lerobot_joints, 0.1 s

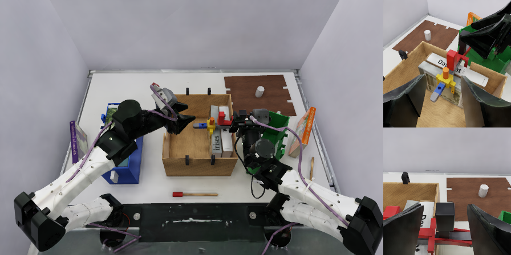R joints 47 51 28 33 46 -7, 292 -177 275, 99 0 12, 0 -100 0, 56. L joints -39 62 56 5 22 0, 258 21 339, 50 -87 -3, -87 -50 1, 48. Camera -162 15 944, 51 -1 -86, -1 -100 0
{"right_j1.pos": 47.4, "right_j2.pos": 50.9, "right_j3.pos": 27.8, "right_j4.pos": 32.9, "right_j5.pos": 46.3, "right_j6.pos": -7.2, "right_grip.pos": 65, "left_j1.pos": -38.9, "left_j2.pos": 62.4, "left_j3.pos": 56.0, "left_j4.pos": 4.7, "left_j5.pos": 21.6, "left_j6.pos": 0.2, "left_grip.pos": 55}

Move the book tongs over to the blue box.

{"right_j1.pos": 45.9, "right_j2.pos": 53.6, "right_j3.pos": 25.3, "right_j4.pos": 38.5, "right_j5.pos": 44.3, "right_j6.pos": -7.2, "right_grip.pos": 66, "left_j1.pos": -38.9, "left_j2.pos": 62.4, "left_j3.pos": 56.0, "left_j4.pos": 4.7, "left_j5.pos": 21.6, "left_j6.pos": 0.2, "left_grip.pos": 54}
